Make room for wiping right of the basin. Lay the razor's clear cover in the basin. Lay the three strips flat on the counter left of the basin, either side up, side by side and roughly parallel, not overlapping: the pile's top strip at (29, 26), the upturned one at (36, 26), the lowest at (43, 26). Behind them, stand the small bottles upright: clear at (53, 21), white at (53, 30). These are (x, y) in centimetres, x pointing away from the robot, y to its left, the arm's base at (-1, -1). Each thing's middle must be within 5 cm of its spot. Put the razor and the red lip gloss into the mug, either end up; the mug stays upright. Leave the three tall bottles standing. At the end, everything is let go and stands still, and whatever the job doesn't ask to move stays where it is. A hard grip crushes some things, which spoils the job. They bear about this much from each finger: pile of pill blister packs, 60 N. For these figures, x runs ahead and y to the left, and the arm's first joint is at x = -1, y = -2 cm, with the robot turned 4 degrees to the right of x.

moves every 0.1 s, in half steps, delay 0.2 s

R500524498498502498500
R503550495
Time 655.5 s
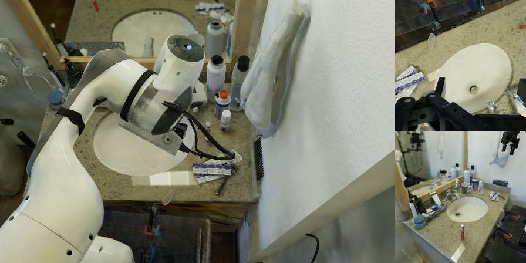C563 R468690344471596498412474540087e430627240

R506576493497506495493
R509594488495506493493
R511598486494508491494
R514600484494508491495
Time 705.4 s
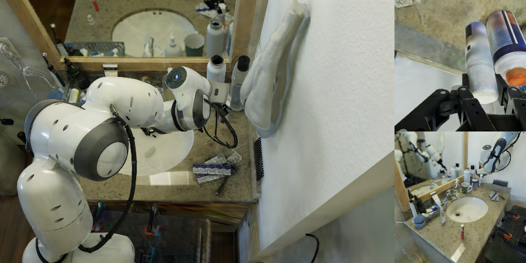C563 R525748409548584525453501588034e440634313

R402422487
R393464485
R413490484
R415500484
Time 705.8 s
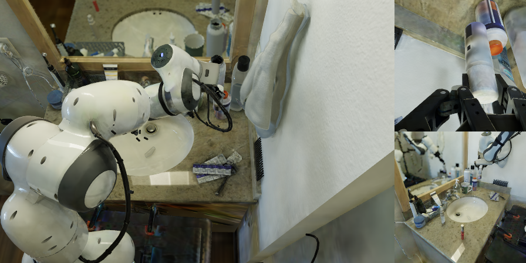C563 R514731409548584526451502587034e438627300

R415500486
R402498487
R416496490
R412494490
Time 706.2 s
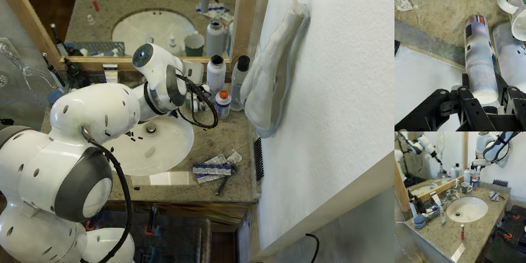C563 R500732409548584525451502587034e436625294

R408494489
R400494489
R417494488
R415494488
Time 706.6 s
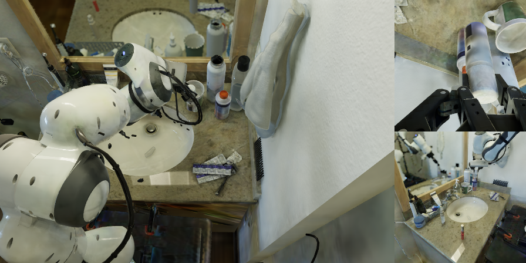C563 R490732409548584525451502587034e435624292

R413496488
R402496487
R419496489
R416496490
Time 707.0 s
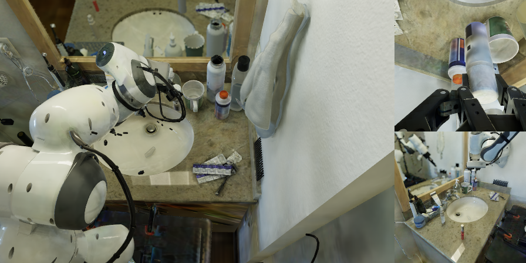C563 R478731409547584525451502587034e434623289

R414496490
R404496488
R420498489
R419498489
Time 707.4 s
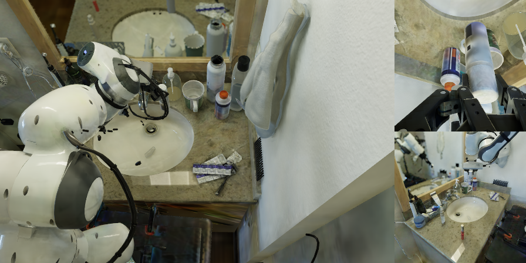C563 R465731410547585525451501587034e433623288

R417498488
R406498488
R421498487
R417498488
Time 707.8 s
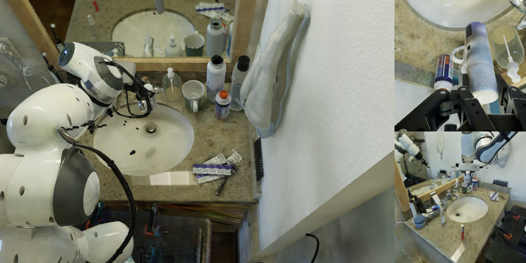C563 R452731410547584526450501587034e431623287

R414498490
R404498492501504504490
R420496493501506504490
R415496496501506504490
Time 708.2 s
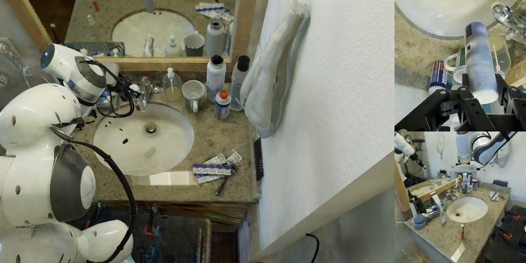C563 R440731409548584527450501586034e429623287

R413498498499506506490
R402500500499506506490
R418502501499506504490
R413506504499506504490
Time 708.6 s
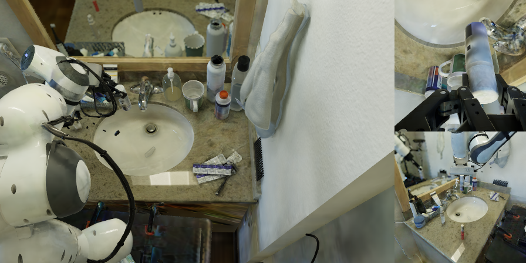C563 R429730408547584527450500586034e427623287

R411510506497506503490
R401510506497506503490
R415510506497506503490
R413510506497506503490
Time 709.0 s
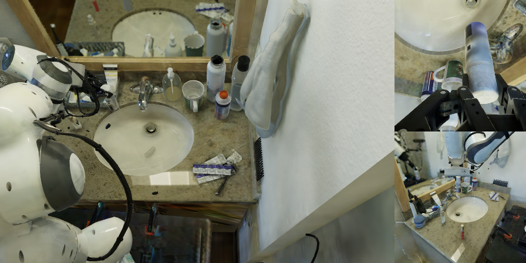C563 R416730408547584528449500586034e424623289

R409512507497506503490
R398512507497506503490
R413512506497506503490
R411512506497506503490
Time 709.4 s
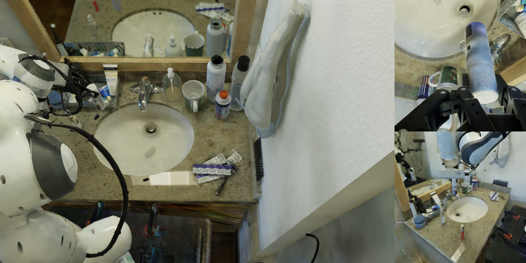C563 R406730408547584528449500586034e420624291

R407512505497508503490
R399512505497508503490
R413512504497506503490
R409514505497506503490
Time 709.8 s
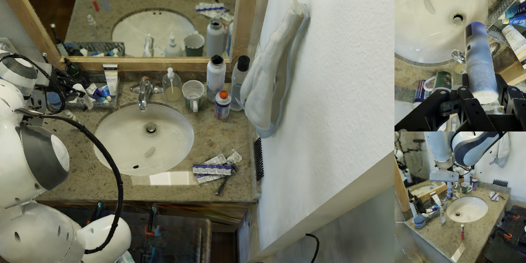C563 R394729408547584528450500586034e416626294

R405514504497506503490
R397512505497506505490
R411514504497506505490
R407514503495506503490
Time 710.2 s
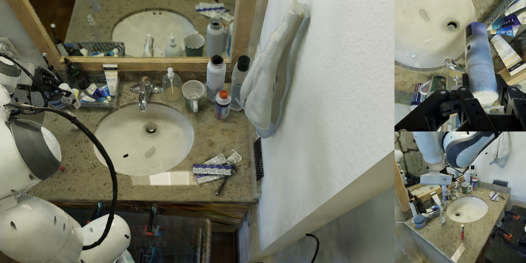C563 R380729409547583529449499586034e411628298

R405516502495508503490
R393518502495508503490
R408518501495506503490
R414538502495506503490
